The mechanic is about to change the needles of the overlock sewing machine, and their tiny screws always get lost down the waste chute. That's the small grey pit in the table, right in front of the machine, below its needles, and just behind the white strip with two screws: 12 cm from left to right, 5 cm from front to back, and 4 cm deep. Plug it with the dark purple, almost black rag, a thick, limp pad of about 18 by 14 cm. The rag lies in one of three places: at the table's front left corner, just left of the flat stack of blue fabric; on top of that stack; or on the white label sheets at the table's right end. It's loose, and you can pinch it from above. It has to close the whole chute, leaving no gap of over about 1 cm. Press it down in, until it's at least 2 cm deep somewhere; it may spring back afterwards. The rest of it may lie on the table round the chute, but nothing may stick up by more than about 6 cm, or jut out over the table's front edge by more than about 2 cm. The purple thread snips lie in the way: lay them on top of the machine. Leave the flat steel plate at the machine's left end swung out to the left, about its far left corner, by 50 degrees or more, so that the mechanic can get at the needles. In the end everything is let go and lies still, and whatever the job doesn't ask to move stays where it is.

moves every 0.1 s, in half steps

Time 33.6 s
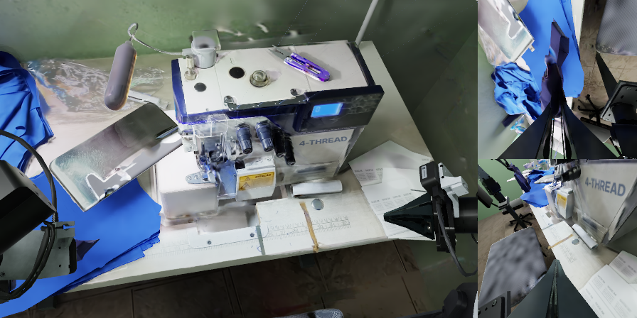C558 R576649317413547515526519595000 L436629290481592533514536408013

L551510502504494501490
L553508509506492499490
L563508511508494500490
L579512513510496500490
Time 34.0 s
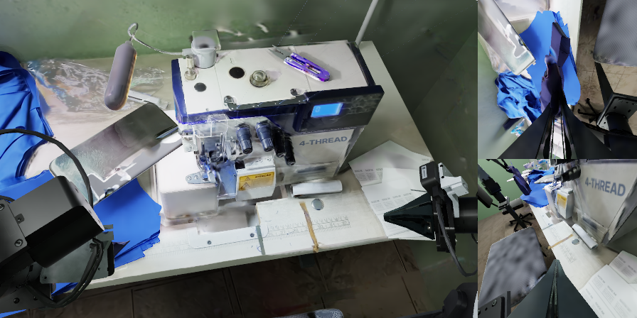C558 R576649317413547515526519595000 L447630290483592536514538409013

L553512511508496502490
L552510513508496502490
L562508515510496500490
L580510518510498500490
